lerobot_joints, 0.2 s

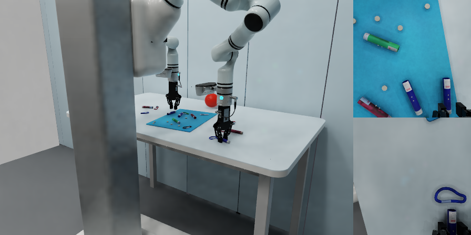R joints 11 75 -150 -104 -143 -57 162, 141 -299 12, 0 0 -100, 96 -28 0, 21. L joints -65 -108 136 48 115 69 -43, 346 92 41, 0 -1 -100, 6 100 -1, 22. Camera -765 -737 390, 78 57 -28, 59 -81 -1
{"right_j1.pos": 11.5, "right_j2.pos": 75.1, "right_j3.pos": -150.2, "right_j4.pos": -104.3, "right_j5.pos": -142.7, "right_j6.pos": -56.6, "right_j7.pos": 162.3, "right_grip.pos": 35, "left_j1.pos": -65.0, "left_j2.pos": -108.0, "left_j3.pos": 135.8, "left_j4.pos": 47.5, "left_j5.pos": 114.5, "left_j6.pos": 68.6, "left_j7.pos": -43.2, "left_grip.pos": 35}

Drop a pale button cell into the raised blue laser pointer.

{"right_j1.pos": 11.7, "right_j2.pos": 72.4, "right_j3.pos": -149.0, "right_j4.pos": -109.2, "right_j5.pos": -141.5, "right_j6.pos": -59.2, "right_j7.pos": 163.6, "right_grip.pos": 35, "left_j1.pos": -62.6, "left_j2.pos": -109.0, "left_j3.pos": 137.5, "left_j4.pos": 48.9, "left_j5.pos": 116.5, "left_j6.pos": 67.2, "left_j7.pos": -45.3, "left_grip.pos": 36}
